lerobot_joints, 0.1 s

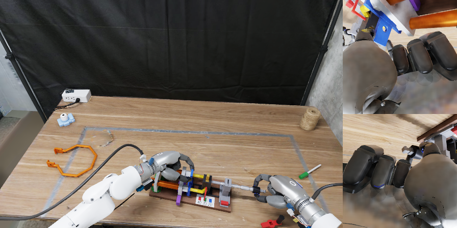R joints -95 -22 23 -118 -39 26 15, 392 -246 83, 30 34 -89, -95 18 -26, 22, tips -70 -147 229, -68 -177 230, -31 -138 134, -12 -143 127, 7 -146 125. L joints 59 42 28 -113 18 -5 -10, 432 -11 106, -12 -69 -71, 98 -18 0, 28, tips -52 153 219, -53 192 221, -18 147 127, 0 152 117, 17 159 112. Camera -65 50 836, 75 2 -66, 4 -100 1
{"right_j1.pos": -95.4, "right_j2.pos": -21.8, "right_j3.pos": 22.9, "right_j4.pos": -118.4, "right_j5.pos": -39.3, "right_j6.pos": 25.6, "right_j7.pos": 14.7, "right_grip.pos": 23, "right_thumb_x.pos": -70.0, "right_thumb_y.pos": -147.1, "right_thumb_z.pos": 228.8, "right_index_x.pos": -68.3, "right_index_y.pos": -177.5, "right_index_z.pos": 229.6, "right_middle_x.pos": -30.7, "right_middle_y.pos": -137.7, "right_middle_z.pos": 134.5, "right_ring_x.pos": -12.2, "right_ring_y.pos": -142.5, "right_ring_z.pos": 127.0, "right_little_x.pos": 6.9, "right_little_y.pos": -145.6, "right_little_z.pos": 124.9, "left_j1.pos": 58.9, "left_j2.pos": 42.2, "left_j3.pos": 27.9, "left_j4.pos": -113.2, "left_j5.pos": 18.3, "left_j6.pos": -5.0, "left_j7.pos": -10.3, "left_grip.pos": 29, "left_thumb_x.pos": -51.6, "left_thumb_y.pos": 152.5, "left_thumb_z.pos": 219.4, "left_index_x.pos": -52.7, "left_index_y.pos": 191.6, "left_index_z.pos": 220.6, "left_middle_x.pos": -17.9, "left_middle_y.pos": 146.8, "left_middle_z.pos": 126.6, "left_ring_x.pos": -0.2, "left_ring_y.pos": 152.4, "left_ring_z.pos": 117.1, "left_little_x.pos": 17.2, "left_little_y.pos": 159.0, "left_little_z.pos": 111.9}

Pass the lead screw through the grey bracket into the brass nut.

{"right_j1.pos": -95.2, "right_j2.pos": -21.5, "right_j3.pos": 22.2, "right_j4.pos": -119.0, "right_j5.pos": -39.7, "right_j6.pos": 24.9, "right_j7.pos": 15.1, "right_grip.pos": 0, "right_thumb_x.pos": -70.1, "right_thumb_y.pos": -147.1, "right_thumb_z.pos": 228.9, "right_index_x.pos": -68.3, "right_index_y.pos": -177.5, "right_index_z.pos": 229.6, "right_middle_x.pos": -30.7, "right_middle_y.pos": -137.7, "right_middle_z.pos": 134.5, "right_ring_x.pos": -12.2, "right_ring_y.pos": -142.5, "right_ring_z.pos": 127.0, "right_little_x.pos": 6.9, "right_little_y.pos": -145.6, "right_little_z.pos": 124.9, "left_j1.pos": 58.9, "left_j2.pos": 42.2, "left_j3.pos": 27.9, "left_j4.pos": -113.2, "left_j5.pos": 18.3, "left_j6.pos": -5.0, "left_j7.pos": -10.3, "left_grip.pos": 16, "left_thumb_x.pos": -51.8, "left_thumb_y.pos": 152.0, "left_thumb_z.pos": 219.6, "left_index_x.pos": -52.7, "left_index_y.pos": 191.6, "left_index_z.pos": 220.6, "left_middle_x.pos": -17.9, "left_middle_y.pos": 146.8, "left_middle_z.pos": 126.6, "left_ring_x.pos": -0.3, "left_ring_y.pos": 152.5, "left_ring_z.pos": 117.0, "left_little_x.pos": 17.2, "left_little_y.pos": 159.0, "left_little_z.pos": 111.9}
